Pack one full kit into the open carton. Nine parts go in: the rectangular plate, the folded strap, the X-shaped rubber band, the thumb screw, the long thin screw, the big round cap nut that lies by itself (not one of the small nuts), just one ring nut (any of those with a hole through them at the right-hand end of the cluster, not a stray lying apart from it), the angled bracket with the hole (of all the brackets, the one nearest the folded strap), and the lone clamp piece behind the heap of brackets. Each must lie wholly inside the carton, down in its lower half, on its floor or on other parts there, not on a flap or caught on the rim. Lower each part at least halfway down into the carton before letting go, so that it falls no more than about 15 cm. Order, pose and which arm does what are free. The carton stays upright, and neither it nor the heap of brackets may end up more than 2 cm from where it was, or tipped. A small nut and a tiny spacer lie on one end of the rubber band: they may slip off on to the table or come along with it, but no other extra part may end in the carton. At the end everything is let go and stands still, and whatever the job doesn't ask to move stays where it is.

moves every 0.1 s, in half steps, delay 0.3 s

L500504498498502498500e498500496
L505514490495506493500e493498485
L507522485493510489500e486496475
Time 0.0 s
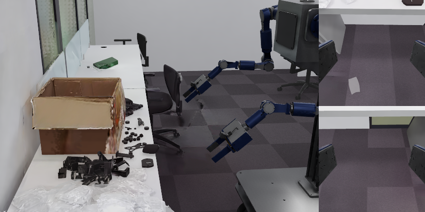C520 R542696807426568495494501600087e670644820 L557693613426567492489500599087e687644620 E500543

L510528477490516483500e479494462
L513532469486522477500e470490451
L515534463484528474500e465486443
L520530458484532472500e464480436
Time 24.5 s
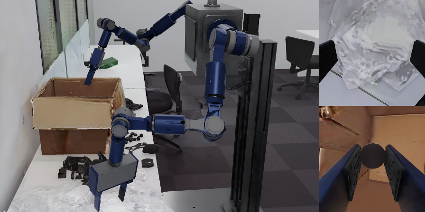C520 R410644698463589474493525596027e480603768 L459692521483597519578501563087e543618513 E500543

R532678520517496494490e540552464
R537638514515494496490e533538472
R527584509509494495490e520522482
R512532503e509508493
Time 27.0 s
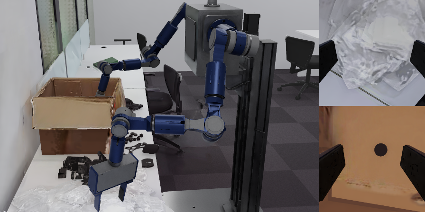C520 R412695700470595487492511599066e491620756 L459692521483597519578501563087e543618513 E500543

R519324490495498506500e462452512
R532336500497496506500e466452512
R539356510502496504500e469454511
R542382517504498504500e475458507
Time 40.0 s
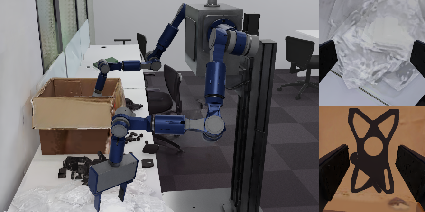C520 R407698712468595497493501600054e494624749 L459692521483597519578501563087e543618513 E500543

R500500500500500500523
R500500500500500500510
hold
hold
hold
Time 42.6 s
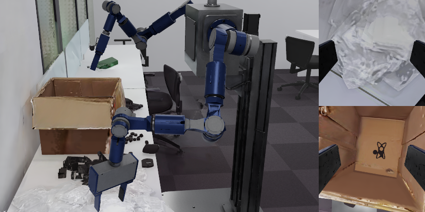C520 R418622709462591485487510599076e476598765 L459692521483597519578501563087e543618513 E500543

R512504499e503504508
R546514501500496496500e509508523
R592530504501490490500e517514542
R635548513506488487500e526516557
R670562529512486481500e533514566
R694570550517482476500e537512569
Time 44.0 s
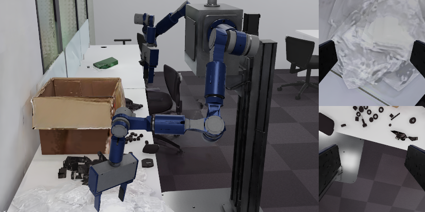C520 R487643729493600500468498595076e489602789 L459692521483597519578501563087e543618513 E500543

hold
R498508496498500500500e506504505
R496524481494498497500e513512508
R490546463490494497500e521522506
R481570452486490496500e531532510
R475592453486488496500e541538513
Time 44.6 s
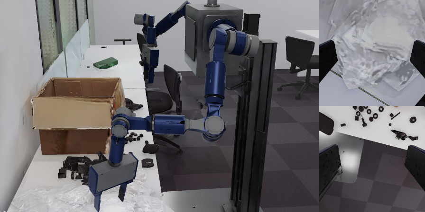C520 R487644728493600499468499595076e490602790 L459692521483597519578501563087e543618513 E500543

R472612461490486501500e545540511
R475626473493482505500e549540512
R479632490497480508500e553538512
R488632503501476510500e553532512
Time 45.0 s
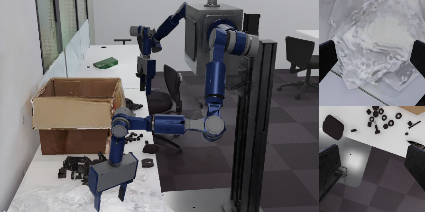C520 R482660718495599489460508591076e497609792 L459692521483597519578501563087e543618513 E500543

R496624514505474513500e547526511
R504606519505474511500e541520511
R508580517505478509500e533516508
R509548511504488504500e520510504
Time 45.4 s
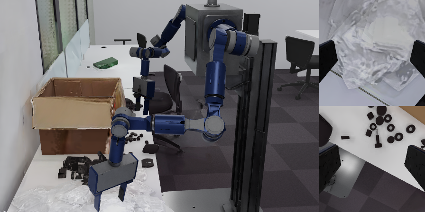C520 R477687716490599487445506583076e507616794 L459692521483597519578501563087e543618513 E500543

R506518505e508504501
hold
hold
hold
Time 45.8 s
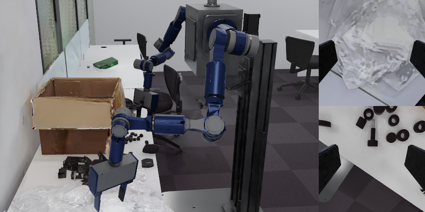C520 R479702720487598489435500576076e513619796 L459692521483597519578501563087e543618513 E500543

hold
R498512498500500500493
R498524498500502500493
R498526496500502500487
R498526496500502500487
R496528496500502500487
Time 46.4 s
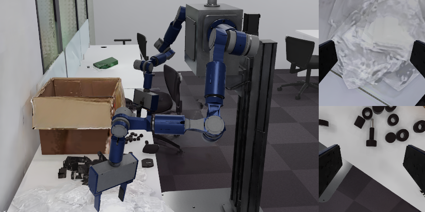C520 R479703720487598489435500576072e513619795 L459692521483597519578501563087e543618513 E500543

R497530494500502500487
R498524496500502500487
R498522496500500500487
R498524496500500500487
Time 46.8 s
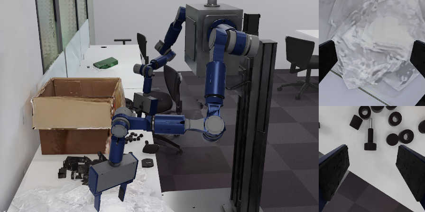C520 R477709719486598489436499577053e514621793 L459692521483597519578501563087e543618513 E500543

R498524496500502500492
R498524498
R498520496
R498516498
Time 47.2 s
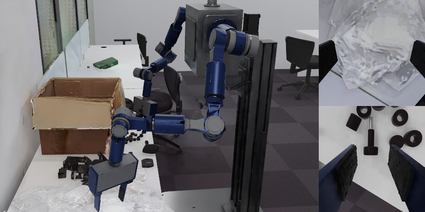C520 R477714719486598489437499577035e515623791 L459692521483597519578501563087e543618513 E500543

R498514498
R498512498
R498506500500500500493
R498502502500500500493
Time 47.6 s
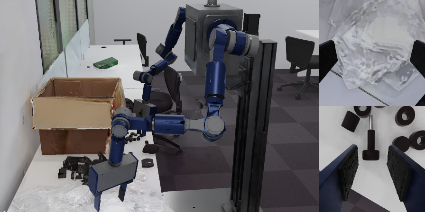C520 R477718718486598490437499578033e516625790 L459692521483597519578501563087e543618513 E500543

R498500502500500500487
R500500500500500500487
R500500500500500500488
R500502500500500500489
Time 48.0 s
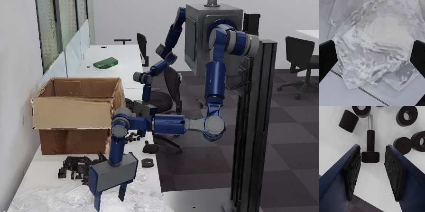C520 R476719718486598490437499578024e516625789 L459692521483597519578501563087e543618513 E500543

R500502500500500500493
R500500500500500500493
R502488500500500500493
R502476502
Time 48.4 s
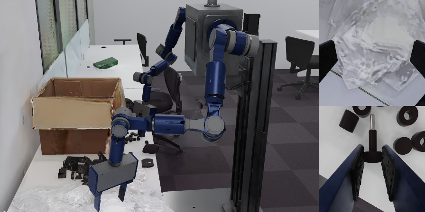C520 R476719718486598489437499578020e516625790 L459692521483597519578501563087e543618513 E500543

R502478500
R504480504
R504474504
R504472504
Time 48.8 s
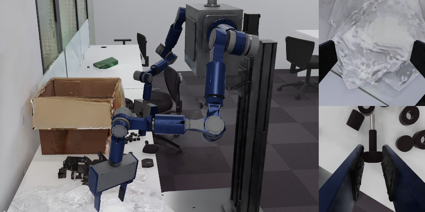C520 R478716718487599489436500577020e516624790 L459692521483597519578501563087e543618513 E500543

R504474504
R502484502
R500494502
R500500500
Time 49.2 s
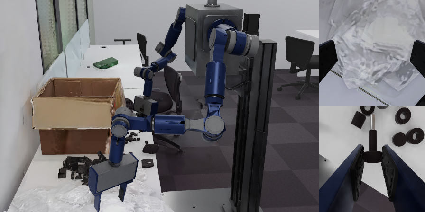C520 R479711718487599489436500577020e515623792 L459692521483597519578501563087e543618513 E500543

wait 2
R500494496498502500490e498500500
R502476484494508495490e492498497
R506452468493518489490e481498490
R511428455489524487490e472496483
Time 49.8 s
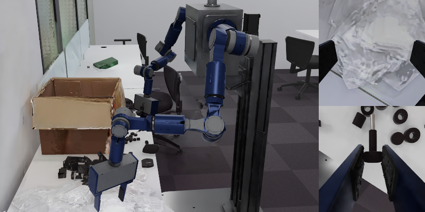C520 R479709719487599489436500577020e515622793 L459692521483597519578501563087e543618513 E500543

R518406448488526485490e468494482
R528390451488528481490e462492478
R537380456490526479490e457488475
R546376469494522479490e455486473
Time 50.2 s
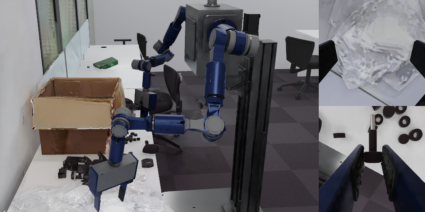C520 R481697712493599485449509585020e511621791 L459692521483597519578501562087e543618513 E500543

R552378486498518480490e455484473
R554386502502514484490e455480473
R550398520507510489490e457478475
R543412533511508495490e460478475
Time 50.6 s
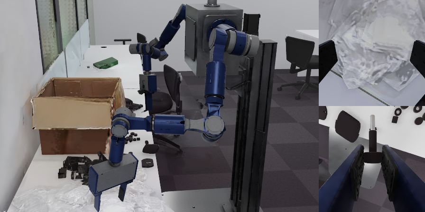C520 R490672705505598480469521593020e502618786 L459692521483597519578501562087e543618513 E500543

R534430538510506499490e466480478
R526448539510502501490e474482483
R517464532510502501490e479486486
R508480519506502503490e487492490
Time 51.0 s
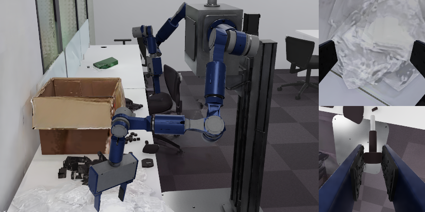C520 R500651709511598485478517596020e494614781 L459692521483597519578501562087e543618513 E500543

R501492506e494498495
hold
hold
hold
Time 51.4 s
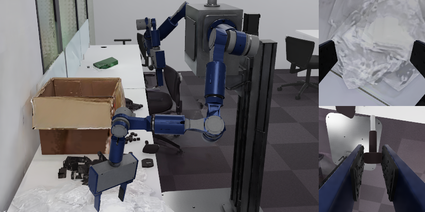C520 R503645715510599490480512597020e490611778 L459692521483597519578501563087e543618513 E500543

hold
R487498492498500502490e496500496
R447490470493504507490e490498485
R395478446488512515490e479492469
R351464431486516521490e471488456
R319450429485518525490e466484446
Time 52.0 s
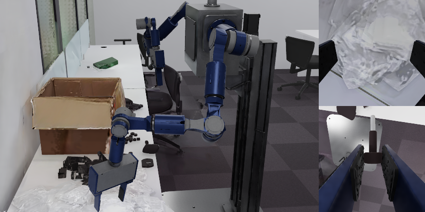C520 R500644714508599489480513597020e489611777 L459692521483597519578501562087e543618513 E500543

R304438438485520526490e464478440
R304432456487518525490e467474438
R314432475492516521490e467470434
R338440492496516516490e471468436
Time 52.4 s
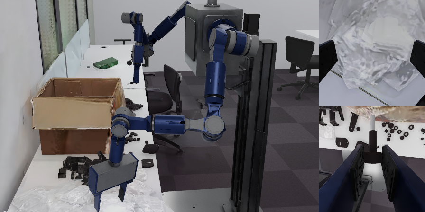C520 R467636700491597479489520597020e483608768 L459692521483597519578501562087e543618513 E500543

R367452503499512512490e476468443
R399464507501508508490e481470452
R431478508504504502490e486476462
R461488504e493484475
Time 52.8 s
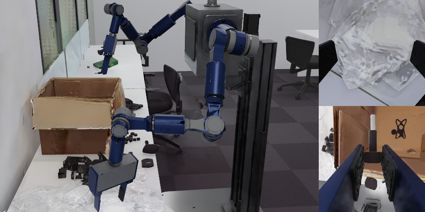C520 R430623696474594476497523597020e477602755 L459692521483597519578501562087e543618513 E500543

R486496500e497496492
hold
hold
hold
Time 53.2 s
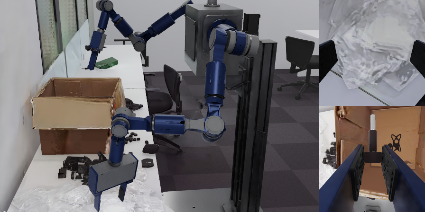C520 R417619697472594479499522598020e474598748 L459692521483597519578501563087e543618513 E500543

hold
R496508500e502506500
R483532494e508518499
R467568490498502500490e517532496
R457602491e525544495
R454630495e531552493
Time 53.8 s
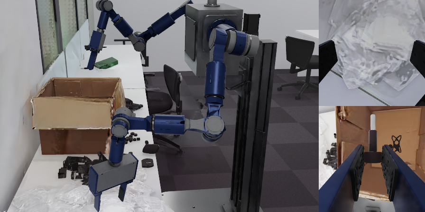C520 R416620697471593478498522597020e475598748 L459692521483597519578501563087e543618513 E500543

R460654500504500500490e535556492
R471672507508500501490e541558493
R484680514510498501490e543556493
R498678520512494501490e545552493
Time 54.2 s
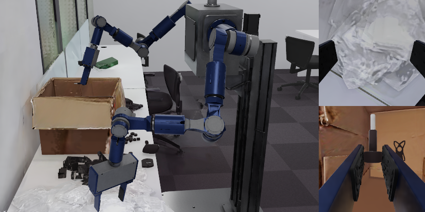C520 R406642696470593478499523597020e480607747 L459692521483597519578501562087e543618513 E500543

R512664521512492501490e543546493
R522638521512494501490e539538494
R522606517510494501490e529528495
R515564508504496500490e517516496
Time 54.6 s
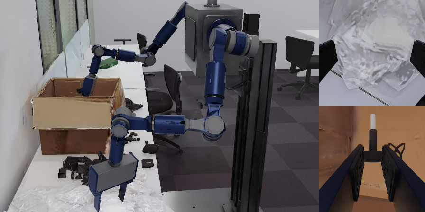C520 R403678699469594484496515599020e488617745 L459692521483597519578501562087e543618513 E500543

R506524503e506506499
R502504500
hold
hold
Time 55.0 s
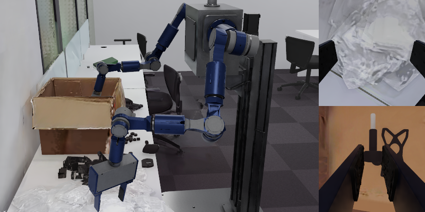C520 R408698702470595489493510599020e494623745 L459692521483597519578501562087e543618513 E500543

hold
hold
R500500502500500500540
R500500500500500500540
R500502500500500500528
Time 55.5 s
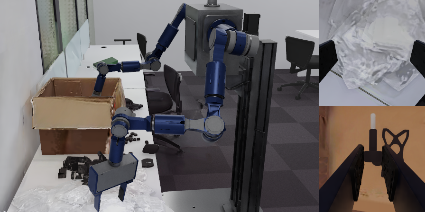C520 R407698702470595488492510599020e494623745 L459692521483597519578501562087e543618513 E500543

R500500500500500500507
hold
hold
hold
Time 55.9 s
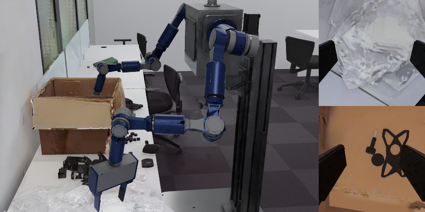C520 R407698702470595488492510599064e494623745 L459692521483597519578501562087e543618513 E500543

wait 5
R496488500e494496499
R485448494498504502500e484486502
R475398487496508504500e473476507
R474354485495508508500e463464510
R482326484495510508500e458456513
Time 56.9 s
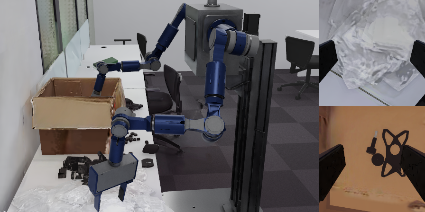C520 R407696701470595488493510599065e493622745 L459692521483597519578501562087e543618513 E500543

R499314488497510508500e454448515
R517314496499510510500e456444517
R534328504501510510500e460444518
R543352511503508508500e464446516
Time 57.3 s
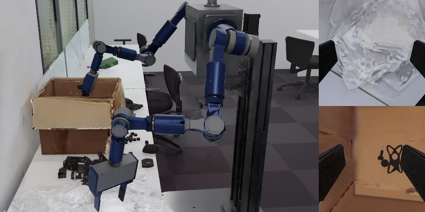C520 R403664697465593487499514599065e486615747 L459692521483597519578501562087e543618513 E500543

R547382515505508509500e472452515
R540414517503506506500e481464512
R525450513504502504500e489478507
R509482505e496492502
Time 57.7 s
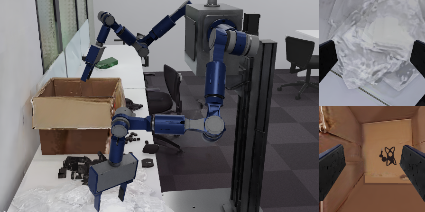C520 R410630698458590490505513599065e478604750 L459692521483597519578501563087e543618513 E500543

hold
hold
hold
hold
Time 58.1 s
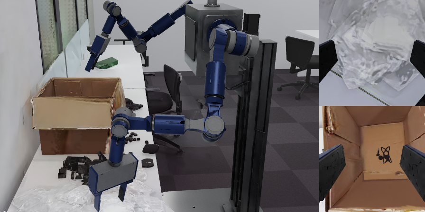C520 R415621700455589493507511599065e475599751 L459692521483597519578501563087e543618513 E500543

R506502499e500502502
R525508491502500502500e503504508
R552516484504498504500e506508517
R581526481506494505500e507510525
R606540486508492503500e511510531
R627554494508488501500e512512536
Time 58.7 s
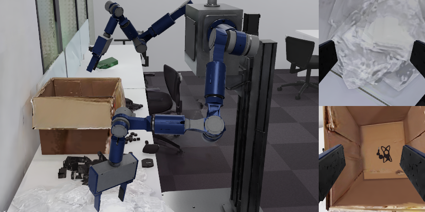C520 R418621699454589493507511599065e476600753 L459692521483597519578501563087e543618513 E500543

R646562508510486499500e514512540
R656568526511486495500e514508540
R654566543511486493500e514508540
R643558556511486491500e514506536
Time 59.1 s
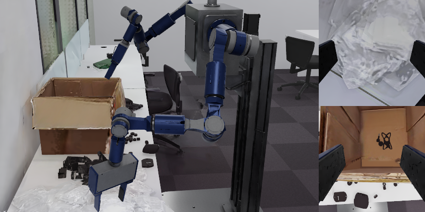C520 R442630696453588495501506600065e478602759 L459692521483597519578501563087e543618513 E500543

R622544558509488491500e511504531
R591532552507490493500e509502525
R555518534505494494500e506502515
R521506514e502502504
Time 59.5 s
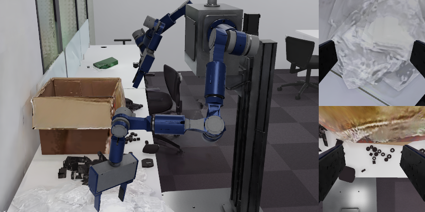C520 R473643706458591497492499600065e480603766 L459692521483597519578501563087e543618513 E500543

R504502502
hold
hold
hold
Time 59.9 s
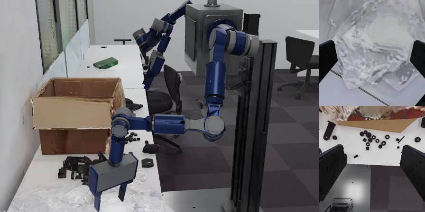C520 R483646712461592498488497599065e481604769 L459692521483597519578501563087e543618513 E500543

R497510494498504498500e504506502
R488538483492514495500e519522512
R474576477489528493500e537540528
R461614486489536495500e554552538
R451642507492538497500e569556546
R452660537500536502500e577554549
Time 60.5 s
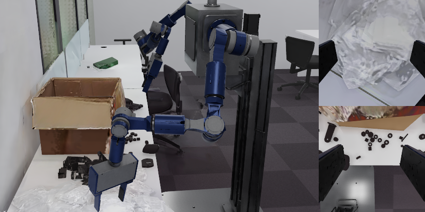C520 R481652709463593498496500600065e485607772 L459692521483597519578501563087e543618513 E500543

R461664564505528507500e577546547
R477648578509518509500e572534542
R491618576511510507500e557522533
R500572550508504503500e534512520
